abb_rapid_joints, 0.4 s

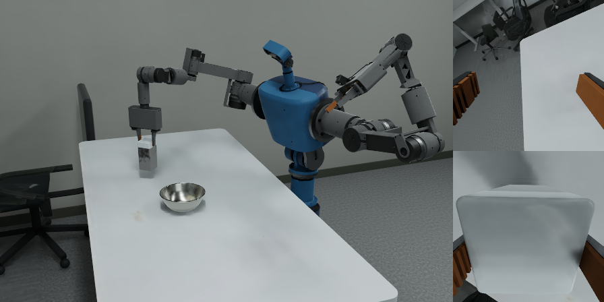R joints 32 63 -56 -83 -103 -6, 545 -383 161, 0 0 -100, -59 81 0, 59. L joints -106 10 -113 -110 115 -6, 339 481 481, 85 -3 -53, -30 -85 -43, 68. Base. Head -14 45. Camera 1307 1422 826, -51 -79 -34, -84 54 0
T_ROB_R: MoveAbsJ [31.6,62.6,-56.4,-82.8,-102.8,-6.1], vmax, fine, tool0;
T_ROB_R: g_MoveTo 59.0;
T_ROB_L: MoveAbsJ [-106.5,10.3,-112.8,-109.9,115.1,-6.2], vmax, fine, tool0;
T_ROB_L: g_MoveTo 68.0;
Set_base [0.0,0.0,0.0];
Set_head [-13.9,45.0];

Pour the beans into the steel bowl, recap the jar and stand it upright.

T_ROB_R: g_MoveTo 17.6;
Set_base [-0.7,-3.4,-2.2];
Set_head [-13.8,45.0];
